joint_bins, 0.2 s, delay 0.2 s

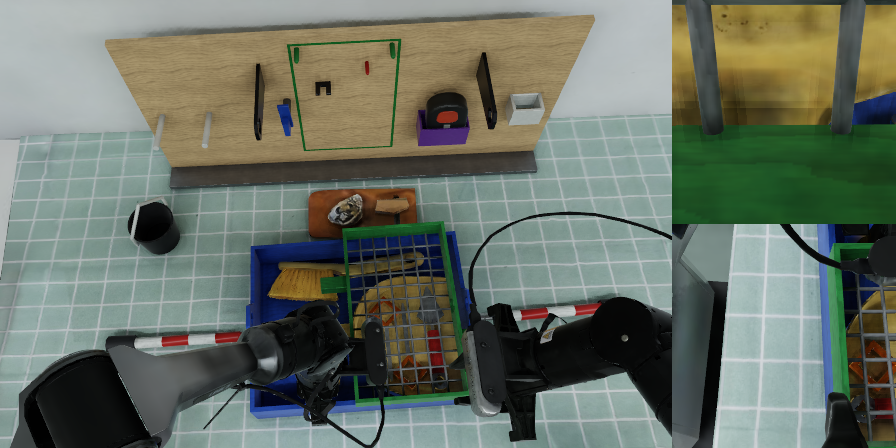R joints 14 64 -37 40 64 -96, 148 -132 163, -2 56 -83, 100 5 1, 34. L joints -57 107 -59 4 48 29, 181 50 19, -1 7 -100, -100 -5 1, 19. Camera 12 -9 858, 45 3 -89, 0 -100 -4

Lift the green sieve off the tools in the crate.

128 128 128 128 128 128 87 128 115 111 126 155 129 0
